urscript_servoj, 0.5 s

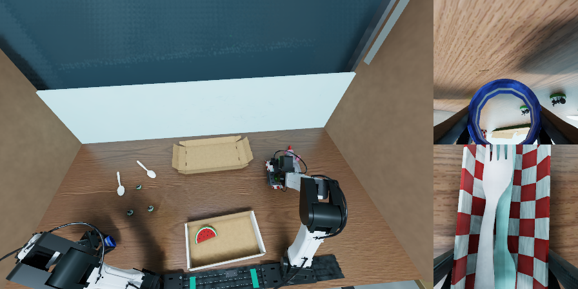R joints -10 108 55 -5 -1 -11, 417 -325 17, 52 -8 -85, -2 -100 8, 64. L joints 69 109 67 -71 27 -51, 158 451 63, 32 -48 -82, 81 58 -2, 52. Camera -45 9 872, 65 -4 -76, -8 -100 -2
servoj([-0.1721, 1.8891, 0.9599, -0.0952, -0.0111, -0.1856]) # right
rq_move(77) # right
servoj([1.1983, 1.9026, 1.1779, -1.2451, 0.4786, -0.8942]) # left
rq_move(111) # left

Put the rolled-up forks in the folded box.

servoj([-0.1861, 1.9301, 0.9310, -0.0968, -0.0391, -0.1833]) # right
rq_move(255) # right
rq_move(226) # left
